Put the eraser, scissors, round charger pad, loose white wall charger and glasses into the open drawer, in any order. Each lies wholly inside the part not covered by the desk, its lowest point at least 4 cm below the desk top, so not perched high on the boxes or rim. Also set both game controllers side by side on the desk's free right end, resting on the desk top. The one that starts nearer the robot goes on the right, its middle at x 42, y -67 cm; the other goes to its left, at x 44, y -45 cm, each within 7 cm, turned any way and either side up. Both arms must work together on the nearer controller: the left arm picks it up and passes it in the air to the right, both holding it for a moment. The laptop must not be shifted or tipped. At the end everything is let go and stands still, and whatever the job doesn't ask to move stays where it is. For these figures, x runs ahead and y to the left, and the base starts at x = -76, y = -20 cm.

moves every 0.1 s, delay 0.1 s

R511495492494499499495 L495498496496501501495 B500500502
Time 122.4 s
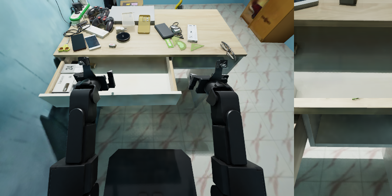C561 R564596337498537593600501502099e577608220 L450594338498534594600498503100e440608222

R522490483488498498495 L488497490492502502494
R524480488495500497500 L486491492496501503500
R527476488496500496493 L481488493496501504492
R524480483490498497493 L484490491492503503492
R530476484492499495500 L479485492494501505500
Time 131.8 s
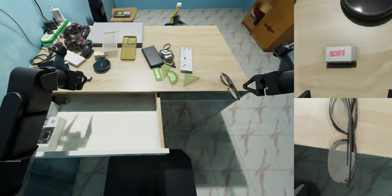C560 R601584310499586551599493514067e643558222 L432592324503575566599508486061e399589228

hold
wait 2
R498512509 L498503507494500498500
R496524518 L495506513488500497500
R495528520e495511517 L492504518490499498500e485481528
R492532519499501503500e493512518 L492514518491499498500e483479523
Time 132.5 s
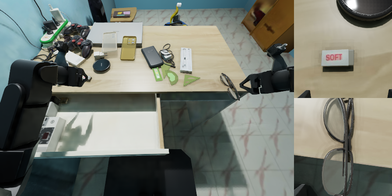C560 R600590315500586552599492513067e642560225 L432593327508581558599501486061e398587234

R493532519 L491525518490500501500
R494527517 L495524517492499499500
R493525513 L500523513495499498500e496492512
R497522512 L505524511e496493509
R498521511 L500523507498501502500
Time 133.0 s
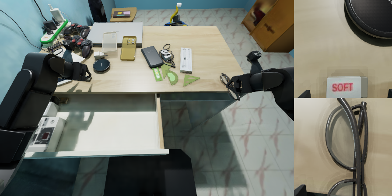C560 R599601323500586551599493513067e639565231 L432602335509586550599499484061e394581242

R496520508 L496518507
R496517505e496507505 L498515504
R496516502e497505503 L499514502e496495502
R496510500499500500460 L501511500499500500460e496495501
R497510498498501500460 L501509497497501500460
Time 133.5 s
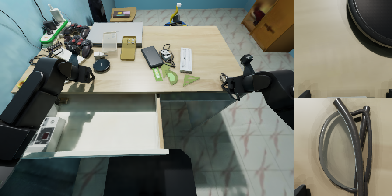C560 R598606325499585552599493514053e637567233 L430607338507585551599500486047e394580243

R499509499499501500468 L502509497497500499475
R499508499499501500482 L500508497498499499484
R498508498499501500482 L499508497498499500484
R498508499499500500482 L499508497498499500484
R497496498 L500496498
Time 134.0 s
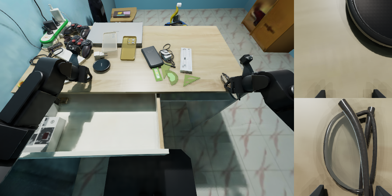C560 R599606326500585552599493513039e637567233 L431607338508586551599500485038e392579244

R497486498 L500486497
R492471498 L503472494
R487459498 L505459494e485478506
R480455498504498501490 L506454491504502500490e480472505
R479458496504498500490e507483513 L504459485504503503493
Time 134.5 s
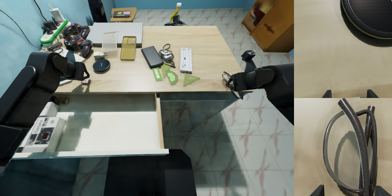C560 R596598323500588547599494510039e638566236 L431596334507588547599499488018e390575245

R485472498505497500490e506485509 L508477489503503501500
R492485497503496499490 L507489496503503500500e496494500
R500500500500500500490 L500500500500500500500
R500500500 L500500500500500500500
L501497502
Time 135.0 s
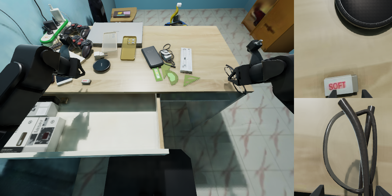C560 R593592324500586550599493511039e639562238 L433593330508588547599498486020e387571245

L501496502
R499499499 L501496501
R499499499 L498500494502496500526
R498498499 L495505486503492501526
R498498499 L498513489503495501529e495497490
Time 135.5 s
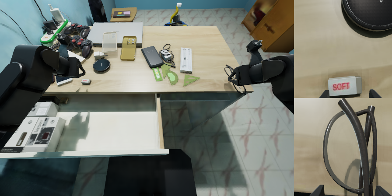C560 R593592324500586550599493511039e639562238 L431592330504586550600499493044e387571245

L501523494500498500518e496497495
L498523502499499502509
L498523508
L500523507
L505521505e504504505
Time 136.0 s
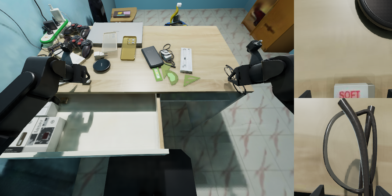C560 R593591324500586550599494511039e639562238 L430601332502585552600500497060e386571244

L504518502e501501503
L503515499
L501507499500500500461
L501503499499501500461
L503502499500501500475
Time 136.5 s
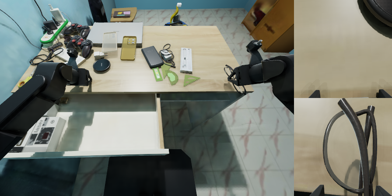C560 R593591324500586550599494511039e639562238 L430607333502586552600500497038e387572245

L503503498500501499484
L503503498499501499484
L502501499500501499484
L502490499
L502479499
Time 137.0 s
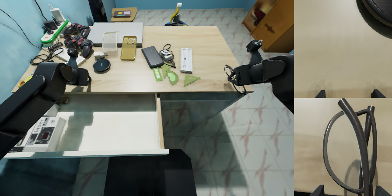C560 R593591324500586550599494511039e639562238 L431607332502586551600499496038e387571245

L503467495
L502456495503500501490
L504455490504501501490
L506458488505501501490e485473504
L503472492505501501490e488478503
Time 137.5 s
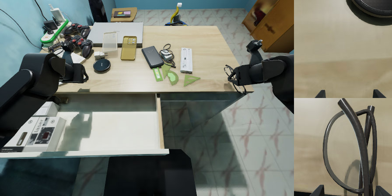C560 R593591324500586550599494511039e639562238 L433594326503588548600497498038e385567246

L500483498504503503490
L501494501
L501496502
L500496502
L500495502
L500496501
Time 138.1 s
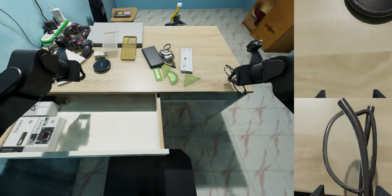C560 R593591324500586550599494511039e639562238 L433591325502587550600499496038e382563246

L501496501
L501497501
L500498501
hold
hold
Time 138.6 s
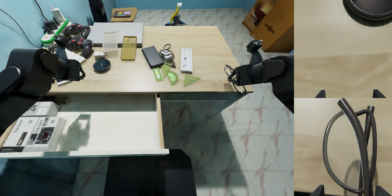C560 R593591324500586550599494511039e638563239 L433590326502586551600500496038e382562246

hold
R486501496500497500490 L501501495
R471502491500495500490 L502502490
R470502492501494500490 L501503489
R463501493501493502490e496501516 L500505486e491485496
R463500492501493501490e496499520 L498509481497499501490e489482494
R460499491501490499490 L500509477496501502490
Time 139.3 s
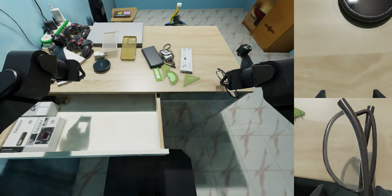C560 R580592319496587549598494519039e636564243 L435590321502586551600499496038e381560245

R462499491502492500490 L503504482
R455501490501492502490 L502505480
R455501489501491502490e486507526 L500510477497500501490e493490492
R456500491502491502490e487502529 L500510478497501501490e493488493
R459498490501491500490 L502510477496502501490
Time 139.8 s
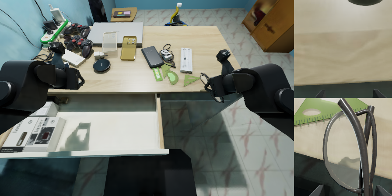C560 R564593313491587549595493530039e631567252 L436590314502585553600500496038e378557243

R458500489501492501490 L502509479
R454500489501491503490 L503514477496500500490
R456500489501491502490e477506531 L501514477497500501490
R458499491502492501490e477501535 L501514478
R459497491502491500490 L500517478496501501490
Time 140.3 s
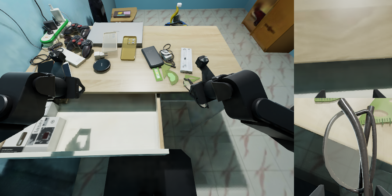C560 R547593308486587548591492540039e622570265 L438592307503585553600499496038e377556240

R456500488501491502490 L500518480496500501490
R457499489502490501490 L499518481497500501490
R458499489501491500490e465480550 L501520482497500500490
R457498489502491500490e459477552 L500522483496500501490
R457497489503489500490 L500522485497500501490
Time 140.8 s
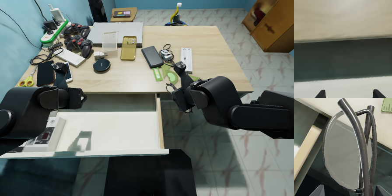C560 R529594302480587545586493550039e608564283 L438598302502585553600500496038e377557236

R457499487502490500490 L500524487496500500490
R459501487501491500490e451485535 L499526487496500500490
R458497492503490499490 L499526489496499500490
R461502490501492500490 L500529489495499500490
R460505490501492499490 L501528492496499499490
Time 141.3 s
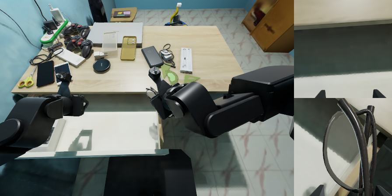C560 R510594296473586543578494562039e588558299 L438604300502584554600500496038e377559233

R461504491501493499490e452492517 L501529491495499500490
R461508492502492499490 L500529491495499500490
R462512493502493500490 L501528493497500500490
R467519491500495499490e465507502 L499529491496499500490
R473528491500495499490e474514497 L499528491495499500490e506514489
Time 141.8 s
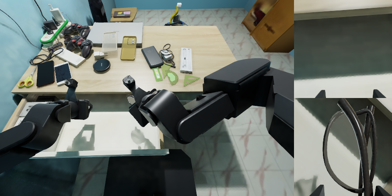C560 R494598291468586539571494570039e572560303 L438612300502584554600500496038e379563231

R478532494501495499490 L501528491495499499490e506514490
R486538495 L499525494497498499490
R491541497 L497522495
R494537501 L498522493497499500490
R499535501 L499521492497499500490
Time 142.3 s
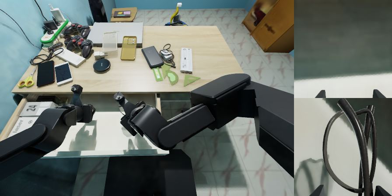C560 R486613288465585539567494574039e568570298 L439620299503585553600500495038e380566229

R502526503 L500518492496499499490
R503522505 L500516492496499499490
R500518505 L500516492497499500490
R501518503 L500515493497499500490
R502516503 L500515492497499500490
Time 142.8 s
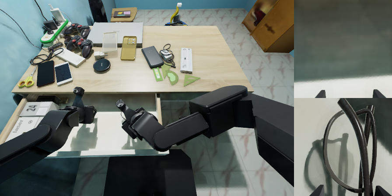C560 R486623288466586538567494574039e569576293 L439623299503585552600500495038e381567229

R501513504 L500513493497499500490
R501511504 L500513492497499500490
R501510503 L500514493
R501511503 L500517492497499499490
R501512503 L500518491497499499490
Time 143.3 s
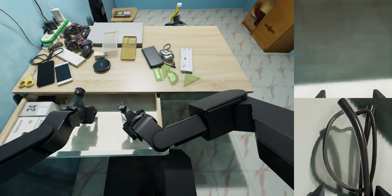C560 R486626288466586539567494574039e570578291 L438625300502585553600500495038e382568229

R502509503 L501517490496499500490
R501506503500501499514 L501513491496499500514
R501504503500501499514 L501510493497500500514
R501504503500501499512 L500509493497500500511
R500503504 L500509493
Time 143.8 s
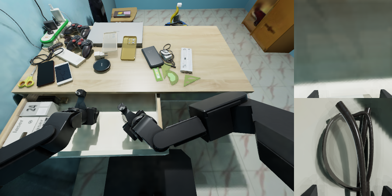C560 R487628288466586538567493574051e570579290 L439627299502585552600500496049e382569228

R500503504 L500509494
R500502502 L500508494
L501506495
L501503496
L501502498
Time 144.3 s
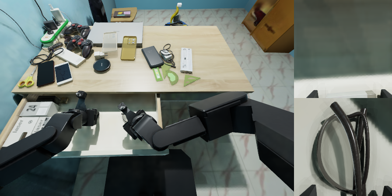C560 R487629289467586539568493573052e571579290 L438629298502586551600500496049e382570228

hold
hold
R499483500 L500484500
R499465500 L500469500
R495445502503497503500 L502449505503501499500
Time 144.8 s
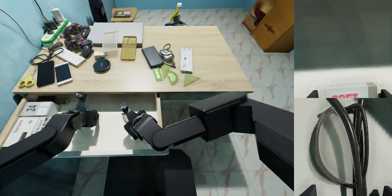C560 R490626289472588538570493571052e570576293 L440627295503589546600498497049e382568229

R490436499503496504500 L497439509505501501500
R492437496503496504500 L497433516507501501500
R495439497503495504500 L499434515506501500500
R510448507505498505500 L500442526504501501509
R522455516507501507500 L501448539502501501509e502490536
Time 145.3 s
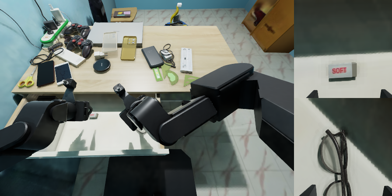C560 R489598292467585541570493571052e569560303 L440603296503590543600498496053e379561236

R531470519506503506507 L502463546501499501512e507494540
R534478522506504506507e546484498 L503480544500498500509
R529481519505503506500e543489494 L504489540498498500505
R529480518505503505500 L502489539497498500510e508488537
R529480519505504506500 L503487540497498500509e508483539
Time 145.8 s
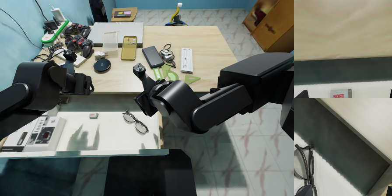C560 R504588303463577551576494565057e586553302 L443594314504593536600497497069e383559252

R529484516504504505500 L498485540498498502505
R529485515504504506508 L502487540497498501510
R528486515504504506508 L503489538496498500510
R530485516504505505500 L503487540497497500506e511476534
R529484516504504505500 L499486540497497501510e511472533
